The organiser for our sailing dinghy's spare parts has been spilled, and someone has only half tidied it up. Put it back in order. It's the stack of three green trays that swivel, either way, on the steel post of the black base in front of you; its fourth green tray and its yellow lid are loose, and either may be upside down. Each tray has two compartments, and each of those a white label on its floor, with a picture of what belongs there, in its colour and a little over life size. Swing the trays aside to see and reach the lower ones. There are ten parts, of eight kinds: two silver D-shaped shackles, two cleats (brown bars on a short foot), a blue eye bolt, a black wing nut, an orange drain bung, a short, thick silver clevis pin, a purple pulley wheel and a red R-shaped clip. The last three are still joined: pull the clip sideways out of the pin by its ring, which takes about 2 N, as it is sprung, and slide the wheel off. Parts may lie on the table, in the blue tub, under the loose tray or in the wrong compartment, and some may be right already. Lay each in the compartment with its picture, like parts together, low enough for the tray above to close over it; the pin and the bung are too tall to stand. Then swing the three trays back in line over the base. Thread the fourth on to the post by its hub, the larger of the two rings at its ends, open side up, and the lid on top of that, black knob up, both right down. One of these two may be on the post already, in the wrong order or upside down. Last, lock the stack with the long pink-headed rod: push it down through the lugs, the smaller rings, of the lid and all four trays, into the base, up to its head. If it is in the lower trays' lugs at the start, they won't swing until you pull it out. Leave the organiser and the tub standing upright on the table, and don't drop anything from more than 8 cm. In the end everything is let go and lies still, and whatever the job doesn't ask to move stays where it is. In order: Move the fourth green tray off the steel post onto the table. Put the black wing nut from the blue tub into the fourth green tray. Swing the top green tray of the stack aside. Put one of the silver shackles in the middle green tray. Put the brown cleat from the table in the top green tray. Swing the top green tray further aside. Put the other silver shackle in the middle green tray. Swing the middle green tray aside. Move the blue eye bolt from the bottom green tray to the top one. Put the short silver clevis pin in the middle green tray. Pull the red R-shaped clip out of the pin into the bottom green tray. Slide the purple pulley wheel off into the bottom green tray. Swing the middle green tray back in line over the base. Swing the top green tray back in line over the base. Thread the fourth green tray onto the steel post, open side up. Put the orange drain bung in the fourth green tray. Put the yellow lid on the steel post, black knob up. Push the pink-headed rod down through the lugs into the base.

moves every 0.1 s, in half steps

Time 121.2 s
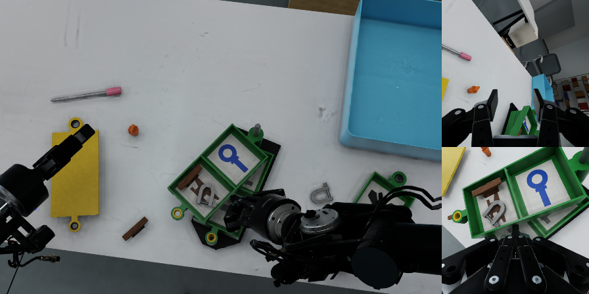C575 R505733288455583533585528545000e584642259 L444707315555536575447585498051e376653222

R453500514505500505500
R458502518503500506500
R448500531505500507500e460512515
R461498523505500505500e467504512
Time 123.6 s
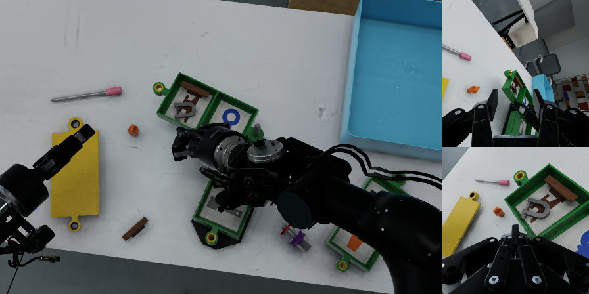C575 R481733321443571542580535549000e562655264 L444707315555536575447585498051e376653222

hold
hold
R499498496 L515506508502508514500
R497496490 L528512514504516528500
R494472489 L537506521506520529500
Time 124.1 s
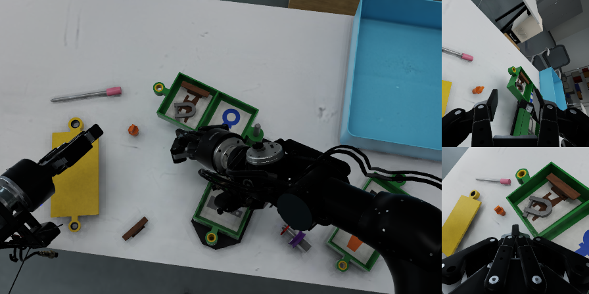C575 R480732320443571541580535549000e563654264 L447709316555543571436577503051e377654225

R495448493 L537506521506522529500
R525450493 L533504520505520526500
R555462487 L531502518505518524500
R557474490 L526502515504514518500
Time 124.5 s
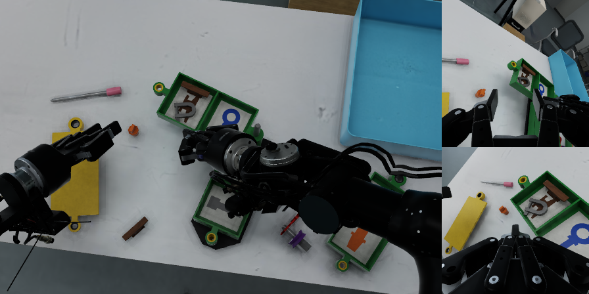C575 R486723317443571541580535549000e571649263 L453711319556552565424563515051e379658232

R559484492e560492482 L524500515504514516500
R567494487e564496477 L524506513504516518500
R577502486 L524504515504516518500
R575500484 L526504515504516518500
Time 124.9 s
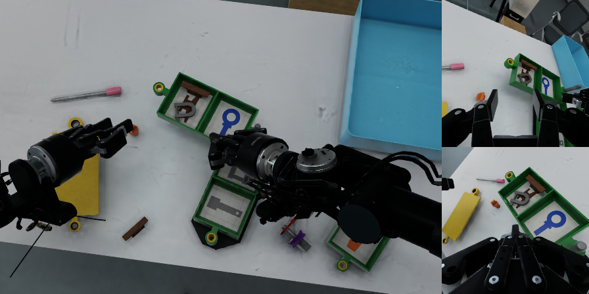C575 R499722315443571541580535549000e583646259 L458713321556558559418552525051e382660238

R577500486 L526502515504516518500
R575500484 L526504515504518518500
R575500484 L526504515504518518500
R575500484 L526504515504518516500
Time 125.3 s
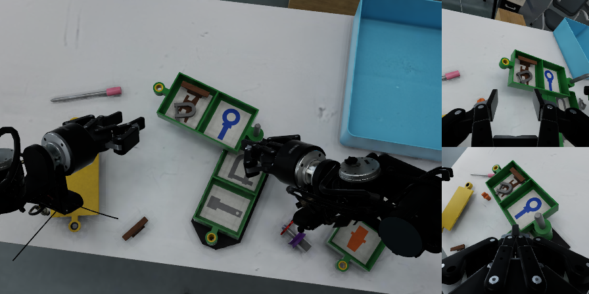C575 R513721311443571541579535549000e594643253 L463715323555564554416540537051e385661245

R575500486 L526504515504518516500
R577500484 L526504515504518516500
R577502484 L526504515504520516500e520480544
R577502484 L526504513502520514500e520472544
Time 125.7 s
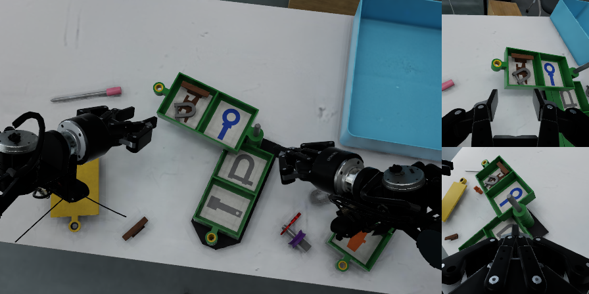C575 R528721308443571542579535549000e602640245 L468717325554570547418530549051e390660252

R574500482 L522502517504520516500
R574500482e534494453 L524502517504520516500
R574502482e530496456 L526504513504520514500
R575502486 L528504512504520514500e528466541
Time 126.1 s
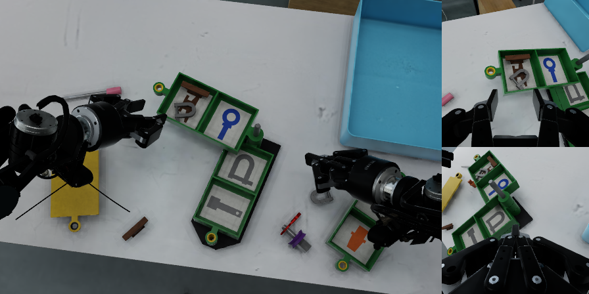C575 R542721305443571541579535550000e608638237 L472719328552575541424520561051e395657260

R577500486 L526506513502522514500e532458544
R577500486 L523500519504522516500
R577500486 L524502517504520514500
R573500486 L528504510503520510500
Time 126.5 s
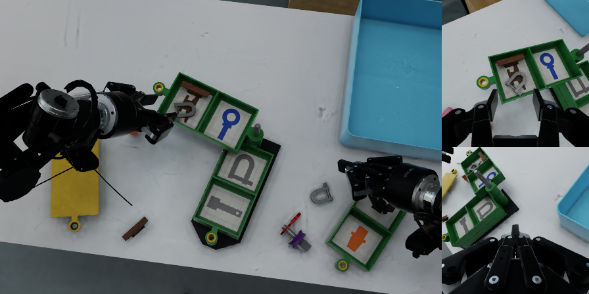C575 R557720302443571541579535550000e612636230 L477721330550579534433511573051e401652267

R563500488 L522504511501518510500e534466530
R549502489 L515502510501514508500e530460526
R526502495 L518498516506518511500
R508502499 L524504513504522512500
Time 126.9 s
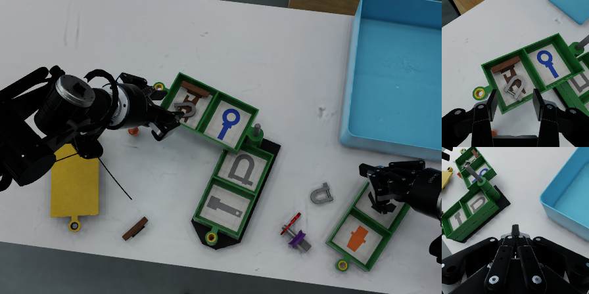C575 R565720300443571542580535549000e613635227 L480722332549583529442506581051e408647272

L526504511501522510500
L513502508501512506500e533472518
L511500509501508504500e530470514
L510500511503512508500
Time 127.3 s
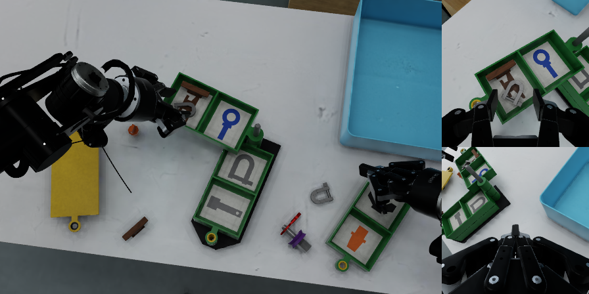C575 R565720300443571542580535549000e613635227 L483723333547585524450503587051e415643276

L515500510503514506500
L515502508501512506500
L513502508501512506500
L513500506503510504500e532482510
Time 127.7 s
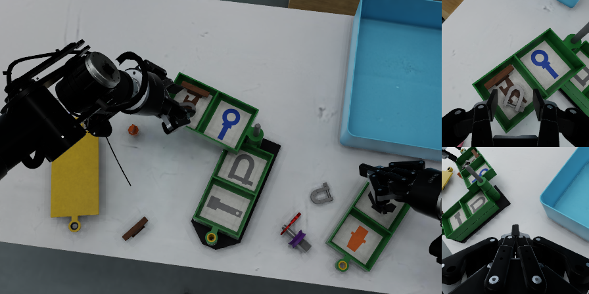C575 R565721300443571542580535549000e613635227 L486724334546587520458501591051e421642278

L507500505e519482506
L501496504
L500496502
hold
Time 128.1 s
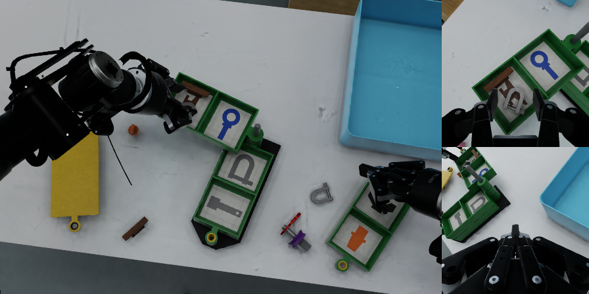C575 R565721300443571542580535549000e613635227 L486724335546587520459500591051e423640278

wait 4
L502518502
L504532503
L506536497
L506528497
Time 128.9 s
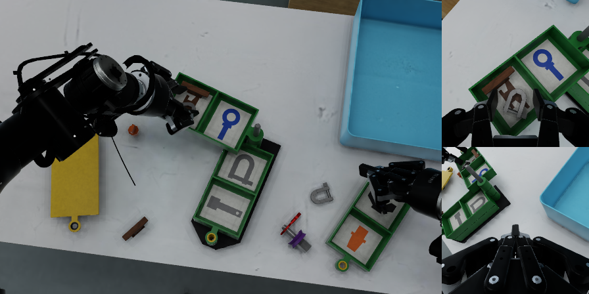C575 R565721300443571542580535549000e613635227 L487729335546587521459500591051e425643279

L504524499
L504522499
L504514497e514500502
L502512498e514498502
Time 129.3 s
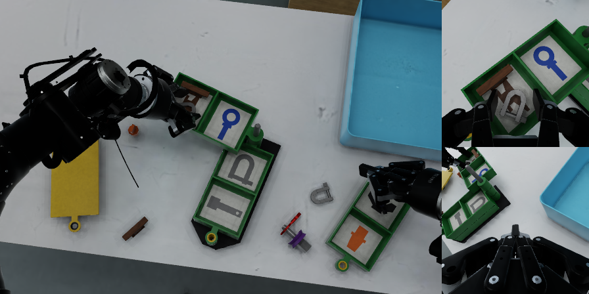C575 R565721300443571542580535549000e613635227 L487732335546587520459500591051e427645279

L502512502
L504514499
L504518497
L502512500
